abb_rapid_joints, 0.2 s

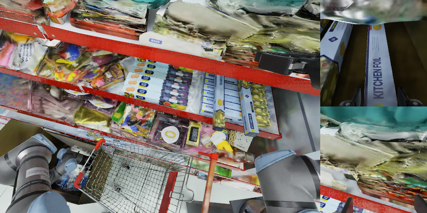R joints -8 -31 -125 -99 33 74, 374 -313 1450, 85 2 -53, 0 -100 -3, 87. L joints -52 -214 -52 -35 70 -31, 408 418 292, -16 -57 -81, 96 -27 0, 56. Camera 130 -12 1675, 50 -10 -86, -11 -99 5
T_ROB_R: MoveAbsJ [-8.4,-30.7,-125.3,-98.7,33.3,73.7], vmax, fine, tool0;
T_ROB_R: g_MoveTo 87.3;
T_ROB_L: MoveAbsJ [-51.6,-214.1,-51.5,-35.1,69.6,-30.6], vmax, fine, tool0;
T_ROB_L: g_MoveTo 55.6;

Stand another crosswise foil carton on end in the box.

T_ROB_L: MoveAbsJ [-51.3,-211.8,-54.8,-34.3,69.7,-30.3], vmax, fine, tool0;
T_ROB_L: g_MoveTo 58.4;
